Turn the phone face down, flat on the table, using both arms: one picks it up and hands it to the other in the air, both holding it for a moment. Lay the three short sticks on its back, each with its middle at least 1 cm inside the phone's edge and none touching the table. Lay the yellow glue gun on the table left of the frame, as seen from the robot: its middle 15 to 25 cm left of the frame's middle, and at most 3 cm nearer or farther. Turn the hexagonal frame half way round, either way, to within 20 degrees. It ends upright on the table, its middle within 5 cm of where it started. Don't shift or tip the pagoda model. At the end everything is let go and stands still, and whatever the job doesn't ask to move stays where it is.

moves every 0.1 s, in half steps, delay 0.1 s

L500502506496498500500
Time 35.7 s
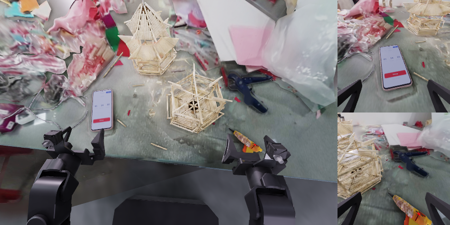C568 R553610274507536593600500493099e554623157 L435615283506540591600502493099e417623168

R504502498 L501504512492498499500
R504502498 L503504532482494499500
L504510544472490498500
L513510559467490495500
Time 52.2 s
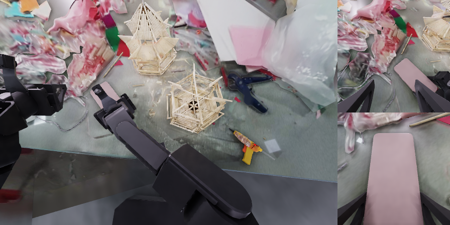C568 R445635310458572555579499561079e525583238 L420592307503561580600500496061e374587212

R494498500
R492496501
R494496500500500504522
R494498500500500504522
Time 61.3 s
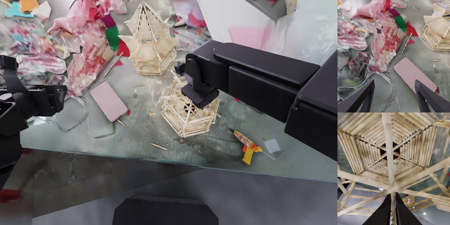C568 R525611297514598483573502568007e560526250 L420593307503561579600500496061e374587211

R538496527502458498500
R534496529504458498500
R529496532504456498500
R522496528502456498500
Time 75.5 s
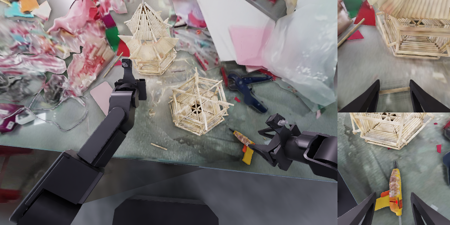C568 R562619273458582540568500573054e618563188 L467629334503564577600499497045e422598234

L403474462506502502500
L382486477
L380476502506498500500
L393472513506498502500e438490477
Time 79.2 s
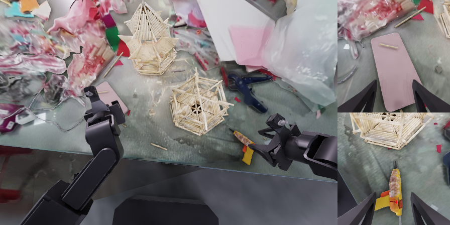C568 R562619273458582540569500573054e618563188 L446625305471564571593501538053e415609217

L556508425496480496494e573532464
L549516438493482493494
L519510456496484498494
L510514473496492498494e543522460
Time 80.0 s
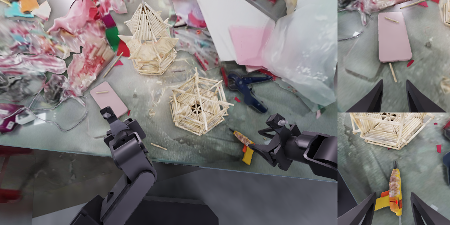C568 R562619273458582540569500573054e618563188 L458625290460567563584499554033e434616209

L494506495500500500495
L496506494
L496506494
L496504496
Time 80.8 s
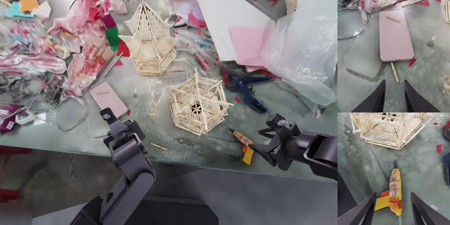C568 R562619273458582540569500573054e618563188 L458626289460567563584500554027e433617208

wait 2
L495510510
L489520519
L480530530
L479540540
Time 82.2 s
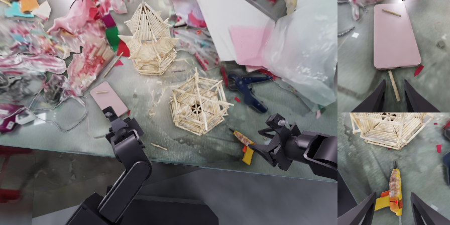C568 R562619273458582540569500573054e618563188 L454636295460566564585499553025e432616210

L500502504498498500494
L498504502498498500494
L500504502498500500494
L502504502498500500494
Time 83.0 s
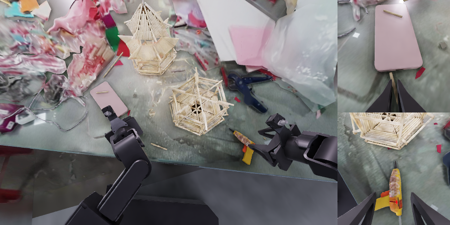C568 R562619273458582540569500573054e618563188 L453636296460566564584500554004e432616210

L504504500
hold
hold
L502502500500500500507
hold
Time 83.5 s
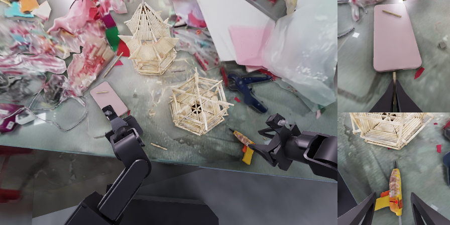C568 R562619273458582540569500573054e618563188 L454636296460566564585500553003e432616210

hold
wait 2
L504488494
L507476489
L506452496
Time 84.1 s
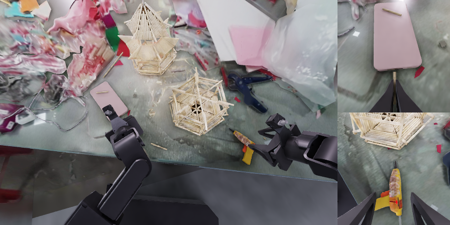C568 R562619273458582540569500573054e618563188 L454636295460568562584501554003e432615211

L502428502506502500500
L494430521510514499500
L485440535512528499500
L469458539510538501500
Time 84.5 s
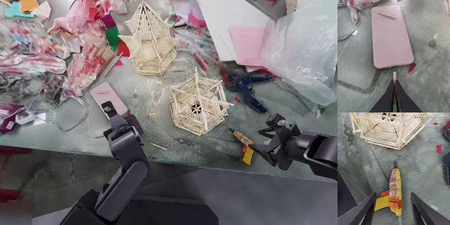C568 R562619273458582540569500573054e618563188 L456630295465570562588501547003e428614212

L466464545512546501500e409486495
L462462547514548503500e407482493
L461470541508546497500
L455472542508546501500
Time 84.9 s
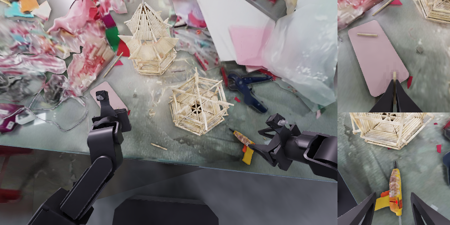C568 R562619273458582540569500573054e618563188 L452629303492570571599499512003e411611212

L454470546510546503500
L454466552510544503500
L452474554508542503500
L452486546504536504500
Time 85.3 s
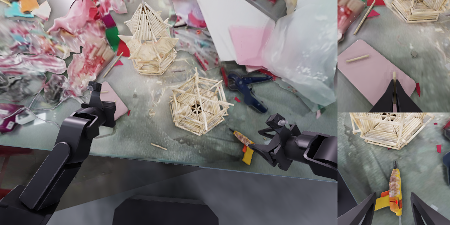C568 R562619273458582540569500573054e618563188 L448627311521568571596498474003e395603214

L455494538502530506500
L466504529504518504500
L474514524502510504500
L489522509500506504500
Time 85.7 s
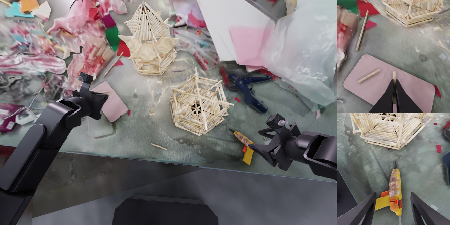C568 R562619273458582540569500573054e618563188 L442627317534567566589499455003e387595217

L491516507
L496506504
L500506502
L500504502
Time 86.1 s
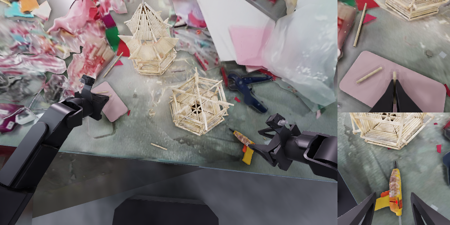C568 R562619273458582540569500573054e618563188 L441631318534567565589499454003e387594218

L500504500
L502500500502502502516
L504498500502502502516
L504494500504502502510
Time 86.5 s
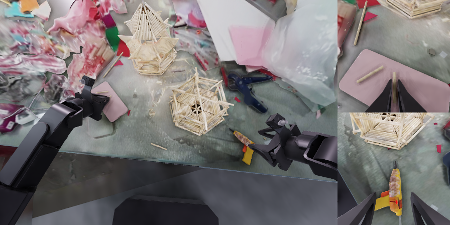C568 R562619273458582540569500573054e618563188 L440633318534568565589499455013e387594218

L506494500
L506494500
L506494500
L506494500
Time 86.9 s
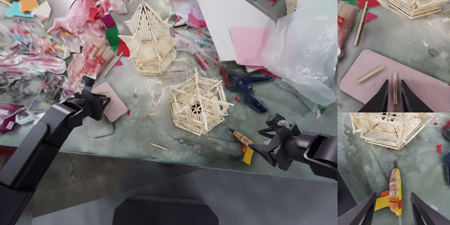C568 R562619273458582540569500573054e618563188 L440633318534567566589500454018e387594218

L504494500
L502496500
L502496500
L502496500
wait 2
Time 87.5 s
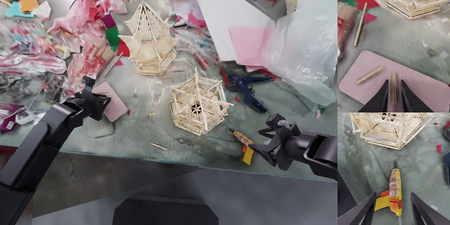C568 R562619273458582540569500573054e618563188 L441632318534567566589500454018e387594218

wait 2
L500486500
L500470500
L522466476
L538468455504496498500
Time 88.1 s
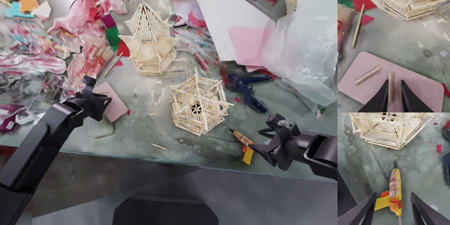C568 R562619273458582540569500573054e618563188 L442630317534567566589501454018e387595217

L570484420504498496500
L586496401504498496500
L608494393503500492525
L612492393503502492525
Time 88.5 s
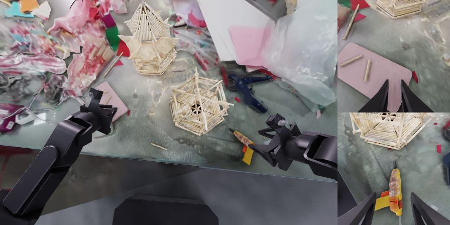C568 R562619273458582540569500573054e618563188 L452627303529566569591503459024e390602209

L606492393504502494538
L602496393503500492527e561556441
L598496398501500492521e567554440
L594500400499500492509
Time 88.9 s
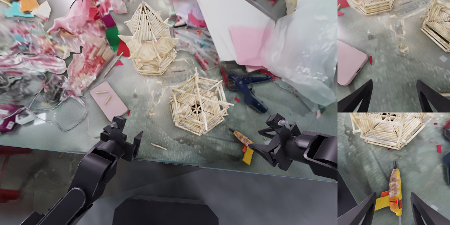C568 R562619273458582540569500573054e618563188 L471627283528563572592503461068e399612200

L574496422502500494505
L559502433498500494500
L537502457
L528502470
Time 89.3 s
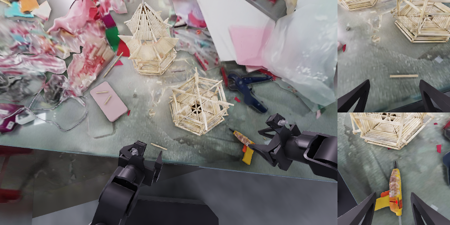C568 R562619273458582540569500573054e618563188 L484626269529561573592502462075e409618192

L511500487
L505502494
L504504496
L502504496
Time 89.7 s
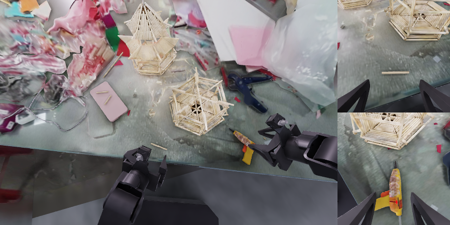C568 R562619273458582540569500573054e618563188 L486626267530561573592501462075e411619190

L502504496
L502504496
L502504498
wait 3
L502508506
L505512514
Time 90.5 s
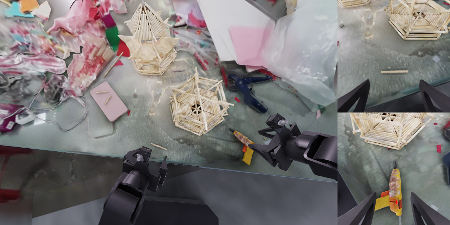C568 R562619273458582540569500573054e618563188 L486626266530562573592501462075e412619190

L512526527
L515538541
L514538543
L507532540
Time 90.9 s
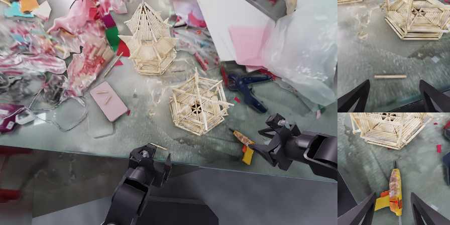C568 R562619273458582540569500573054e618563188 L490631270531561573592499461075e414620191

L500528526
L495520518
L495512514
L495510512
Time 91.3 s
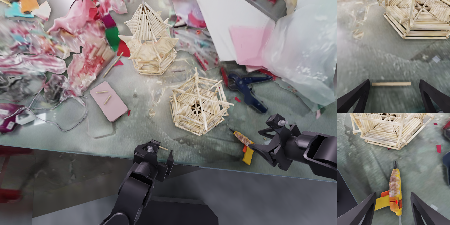C568 R562619273458582540569500573054e618563188 L491636272530562573592500461075e416620193

L493508511
L493508511
L493508511500500502495
L493508511500500502495
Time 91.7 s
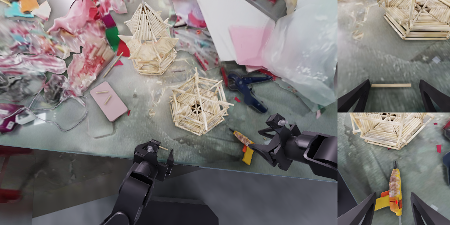C568 R562619273458582540569500573054e618563188 L491636273531561573592500461074e416620193

L493508509498500502494
L495508506498500502494
L494506504500500502494
L496506502500500502494
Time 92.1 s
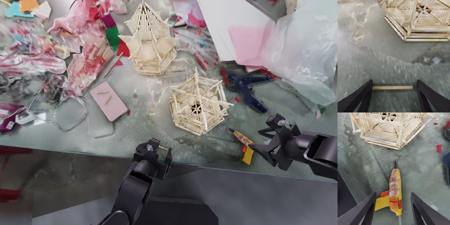C568 R562619273458582540569500573054e618563188 L491636274531561573592500461063e416620193

L498506502500500502494
L498506500498500502494
L496506500498500500494
L496504500500500500494
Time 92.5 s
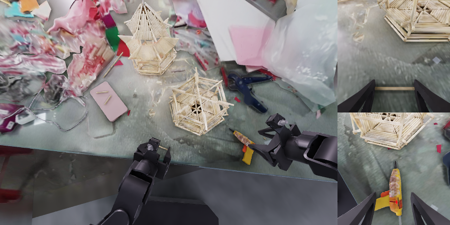C568 R562619273458582540569500573054e618563188 L491636274531561573592500461058e416620193

L496506498500500502495
L496506498500500502495
L494504500500498502507
L496504500
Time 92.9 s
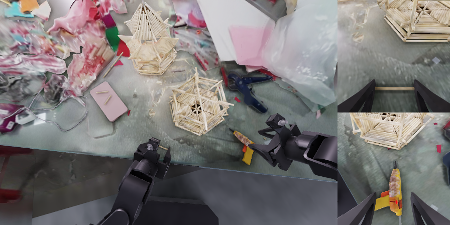C568 R562619273458582540569500573054e618563188 L491636274531561573592500461057e416620194

L496504500
L496504500
L498504500
L498504500
L498504500
L498504500
L498504500
L498504500
L498504500
L498504500
L498504500
L498488500
L498472500
L494448502
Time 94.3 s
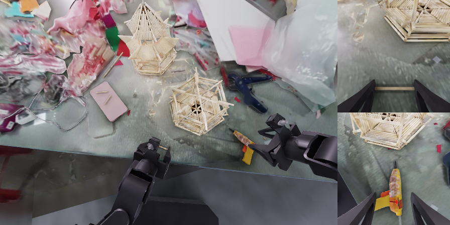C568 R562619273458582540569500573054e618563188 L491636274530562572592501461057e416619194

L495422506504500496500
L467424539509490493500
L443430567513480491500
L414454581510472495500
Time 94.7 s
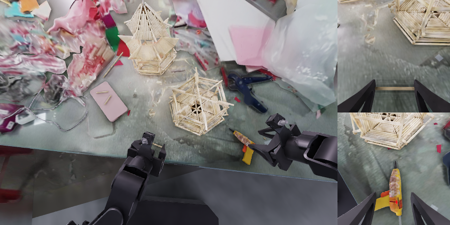C568 R562619273458582540569500573054e618563188 L483629279524564573595501468057e414618198

L405466586508472495500
L401478590504470498500
L397478591506468500500
L412478581506474498500e500490526
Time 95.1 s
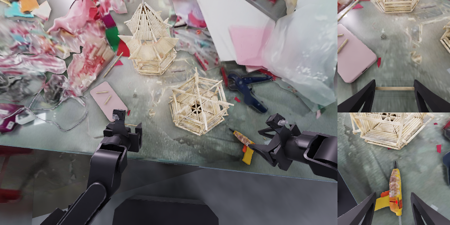C568 R562619273458582540569500573054e618563188 L464627294509563577599501487057e410615202

L423482570504476498500e502490526
L448494552504482496500
L471504540506490496500
L487512519504494496500
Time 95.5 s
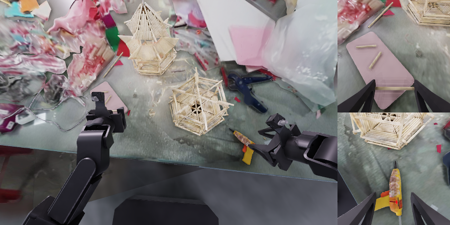C568 R562619273458582540569500573054e618563188 L449628306497562578600502502057e409613206

L503512508
L512500503
L514498501
L516494501504502496500
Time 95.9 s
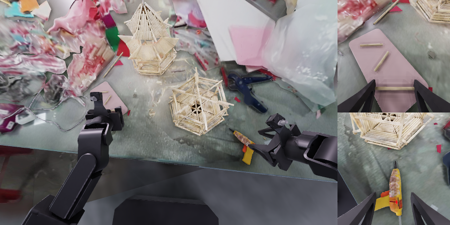C568 R562619273458582540569500573054e618563188 L446632308495562578600502505057e409613206

L518496499
L520492498504502496516
L520492498502502496516
L520492496502504496510
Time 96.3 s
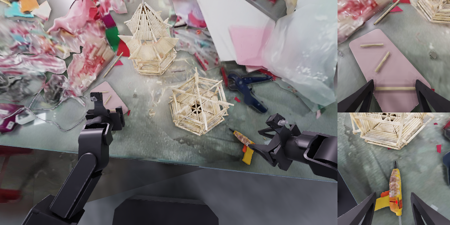C568 R562619273458582540569500573054e618563188 L445633308494562579600503505071e409613206

L520492498504504496500
L520492498504502496500
L520492496
L518492497
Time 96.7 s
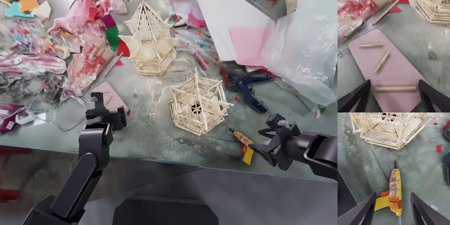C568 R562619273458582540569500573054e618563188 L446633308495562579600502505072e410613206

L508492497
L504494498
L504496498
L502494500
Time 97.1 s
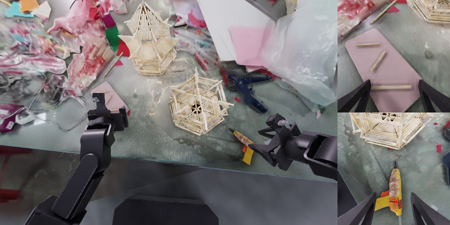C568 R562619273458582540569500573054e618563188 L448633308496561579600501504072e410614206

L502494500
L502496502
hold
hold
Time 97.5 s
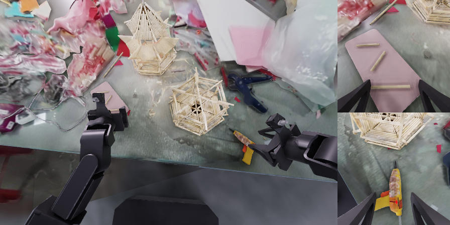C568 R562619273458582540568500573054e617564189 L448633308496561579600501504072e410614206

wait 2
R495508506 L498494500
R489514513500496500500 L498488500
R476528526500492500500 L496478502
R469538539500492500500 L494474504
R473548532496494500500 L492474505
R482548526496496500500 L491474507
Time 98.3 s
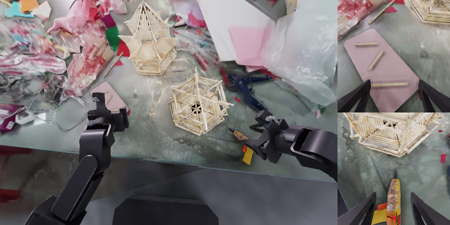C568 R557623279455581538564499577054e614567193 L449631307498563578600500503072e410614206

R499550514 L489478509
R504550506 L489482509
R504544498 L487484509
R502538494 L489484509
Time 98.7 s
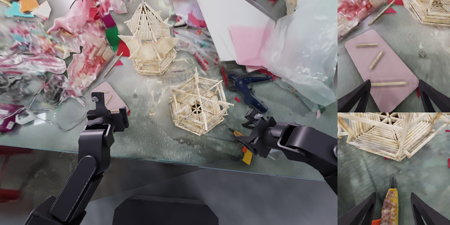C568 R556630282455581539563498577054e611571198 L449630306498562578600499503072e410614206

R499532492 L489486509
R499532490 L489486509
R499530488 L491488509
R497528486 L496492504
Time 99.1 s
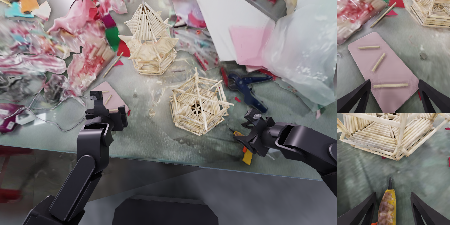C568 R556631283455580539564498577054e610571198 L448629307497562579600500504072e410613206

R497526486496500500492 L498496502
R497524486496500500492
R499524486494500498485
R497522488494500498485
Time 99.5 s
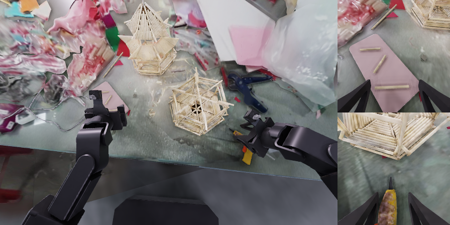C568 R556632283455580539563498577043e610572198 L448628308497561579600500504072e410613206

R497516492496500500485
R500512494498500500485
R504506498498500500485
R504506498498500498485
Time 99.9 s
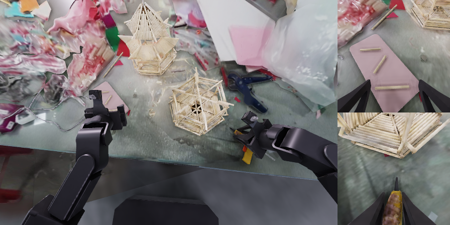C568 R555634282454580538563499578026e610572198 L448628308497561579600500504072e410613207

R504504500500502500492
R504504498500500500492
R504504498498500500492
R504506498
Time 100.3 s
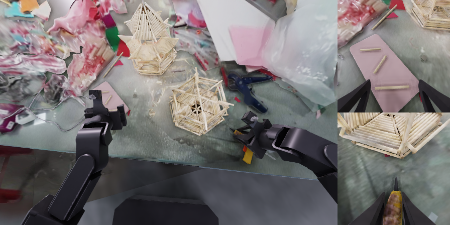C568 R555634282454580538563500578026e610572198 L448628308497561579600500504072e409613207

R504504500
R504504500
R504504500
R504504500
R504504500
R504504500
R504504500
R504504500
R504504500
R504504500
R504504500
R508490497 L498488500
R511478493 L498478498
R521452484 L476460480496510500500
R532426477 L455452462490518501500
R506404469508500499490 L421440446488520503500
